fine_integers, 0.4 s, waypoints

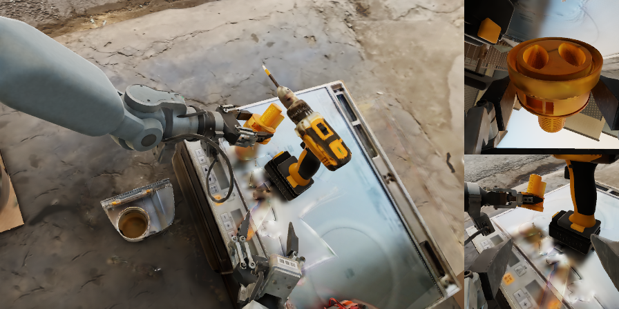R 351 -268 343, 93 2 -37, 2 -100 1, 75. L 576 -228 254, 49 -79 -38, 71 61 -34, 62. Camera 213 -130 863, 41 -8 -91, 27 -94 20
35122,-26849,34270,-25941,-294,-17618,7525,57559,-22813,25393,6503,19754,-8936,6207

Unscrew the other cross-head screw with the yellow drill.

34615,-26959,34286,-25889,-629,-17429,7547,58084,-22599,25714,7498,19136,-8131,2088
